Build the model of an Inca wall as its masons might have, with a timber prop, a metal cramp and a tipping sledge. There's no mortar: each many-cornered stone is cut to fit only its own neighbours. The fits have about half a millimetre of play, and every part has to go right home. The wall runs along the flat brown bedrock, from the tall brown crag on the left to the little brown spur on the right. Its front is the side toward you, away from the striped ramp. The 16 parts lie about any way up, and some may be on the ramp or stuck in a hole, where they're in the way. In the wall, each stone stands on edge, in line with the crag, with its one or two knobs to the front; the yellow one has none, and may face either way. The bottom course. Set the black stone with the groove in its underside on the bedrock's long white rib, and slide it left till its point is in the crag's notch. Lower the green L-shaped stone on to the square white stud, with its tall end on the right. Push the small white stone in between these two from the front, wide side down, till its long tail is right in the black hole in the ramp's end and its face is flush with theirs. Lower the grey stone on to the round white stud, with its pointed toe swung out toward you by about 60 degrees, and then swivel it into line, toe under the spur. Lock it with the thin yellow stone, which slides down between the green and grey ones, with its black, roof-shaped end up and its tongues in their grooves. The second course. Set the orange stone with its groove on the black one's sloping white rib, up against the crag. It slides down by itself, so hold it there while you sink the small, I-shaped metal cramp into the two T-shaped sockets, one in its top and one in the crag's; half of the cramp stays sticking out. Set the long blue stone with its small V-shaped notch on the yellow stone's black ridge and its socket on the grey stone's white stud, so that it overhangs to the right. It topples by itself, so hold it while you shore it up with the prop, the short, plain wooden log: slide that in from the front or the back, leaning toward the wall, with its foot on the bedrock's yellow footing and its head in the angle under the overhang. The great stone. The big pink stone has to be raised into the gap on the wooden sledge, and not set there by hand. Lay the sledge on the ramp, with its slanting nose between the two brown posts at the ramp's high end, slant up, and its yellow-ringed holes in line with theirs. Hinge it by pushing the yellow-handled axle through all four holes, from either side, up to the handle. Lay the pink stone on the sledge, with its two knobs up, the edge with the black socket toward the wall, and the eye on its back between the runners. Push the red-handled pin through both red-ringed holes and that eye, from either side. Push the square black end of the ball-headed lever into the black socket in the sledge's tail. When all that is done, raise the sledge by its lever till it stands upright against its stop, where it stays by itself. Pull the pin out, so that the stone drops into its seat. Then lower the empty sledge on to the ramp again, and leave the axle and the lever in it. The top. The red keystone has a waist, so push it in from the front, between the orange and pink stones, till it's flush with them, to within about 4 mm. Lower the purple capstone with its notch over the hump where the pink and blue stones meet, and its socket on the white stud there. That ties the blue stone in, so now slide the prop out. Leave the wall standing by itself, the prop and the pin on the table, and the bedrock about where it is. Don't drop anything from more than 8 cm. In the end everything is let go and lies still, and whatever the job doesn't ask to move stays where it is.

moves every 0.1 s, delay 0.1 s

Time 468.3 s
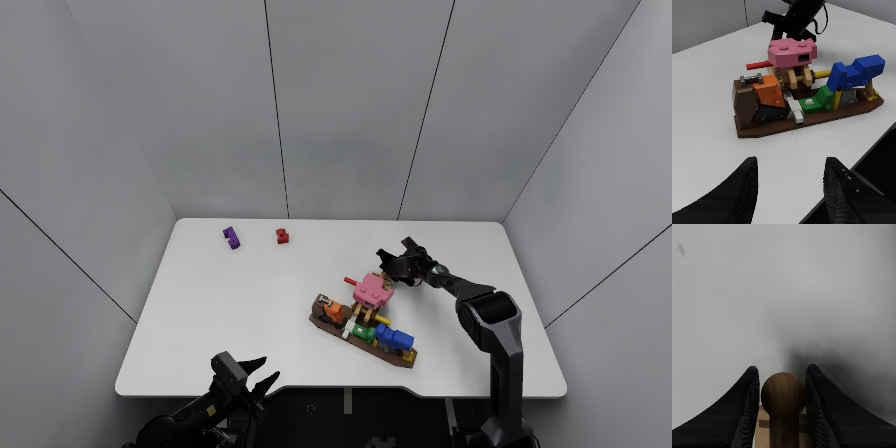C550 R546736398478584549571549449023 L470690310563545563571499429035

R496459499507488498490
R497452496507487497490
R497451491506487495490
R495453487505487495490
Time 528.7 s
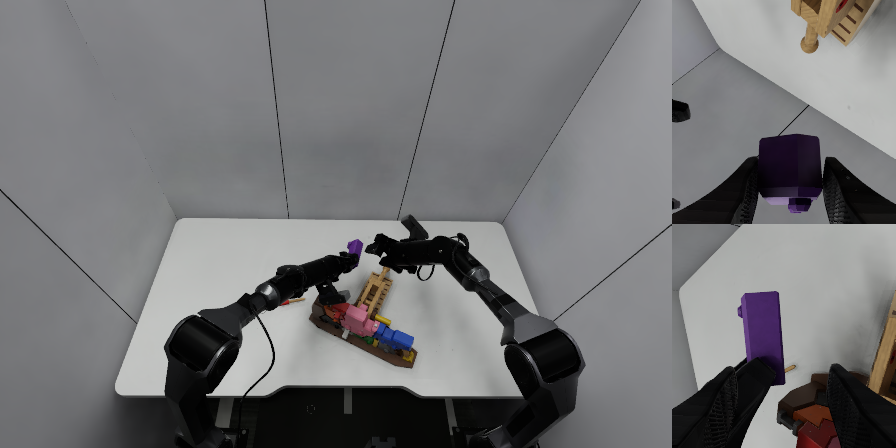C550 R530688378443570543569569478048 L517696382565549558430568521034

L511503484496504497490
L511503484496505497490
L510503485497504497490
L508503488497503498490
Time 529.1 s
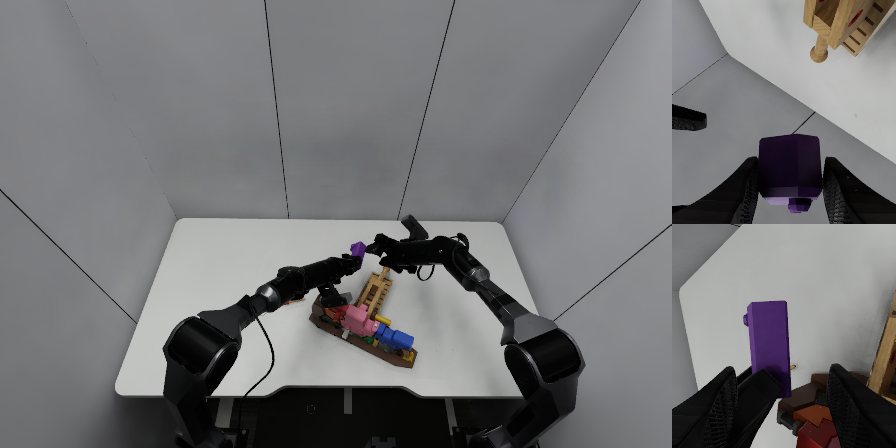C550 R530688378443570543569569478048 L519696380567549556431569521034

L506504490497503498490
L505504491497502498490
L505504492497502498490
L504504492498502499490
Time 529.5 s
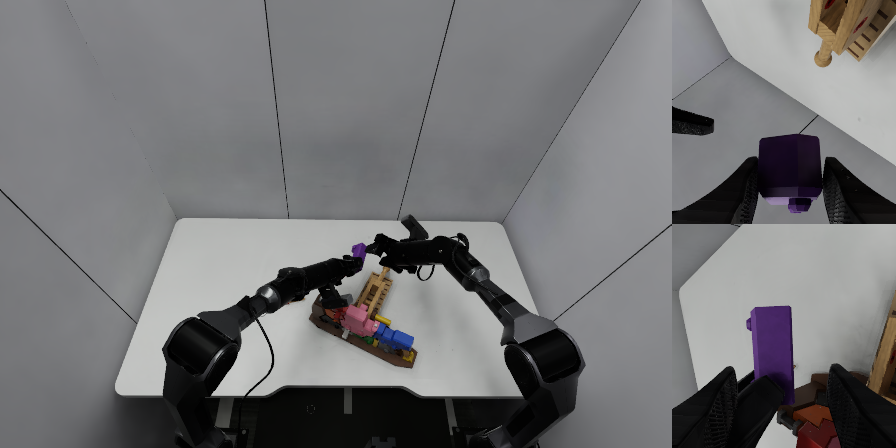C550 R530688378443570543569569478048 L520696379568549555432570522034

L504503494498502499490
L503502495
L502501498
L501501499
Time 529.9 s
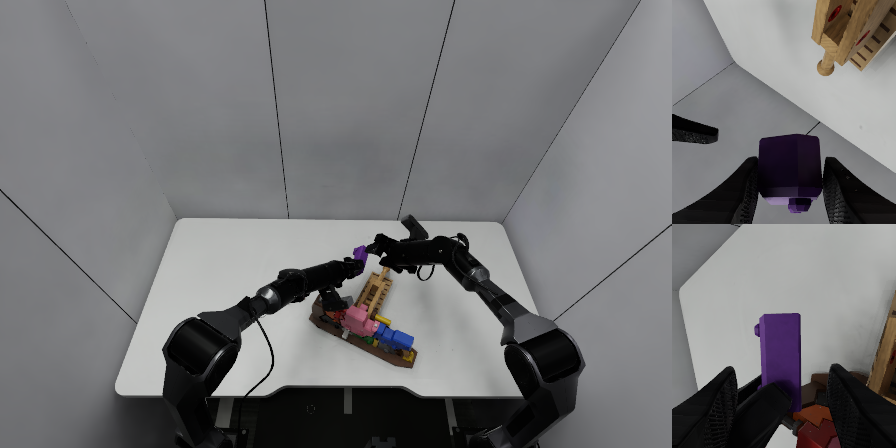C550 R530688378443570543569569478048 L521696377569549553433571521034

hold
hold
R494506504
R489511507
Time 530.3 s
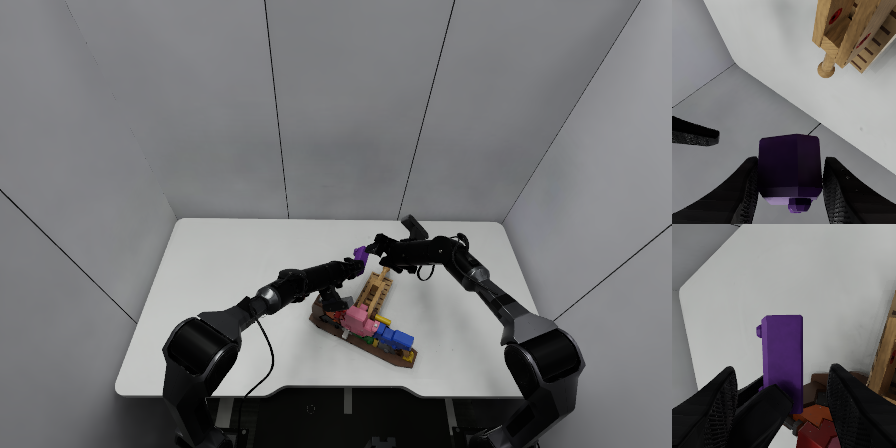C550 R530688378443570543569569478048 L521696377569549553433571521034

R490509507
R489509507
R488507507502500502500
R488507508
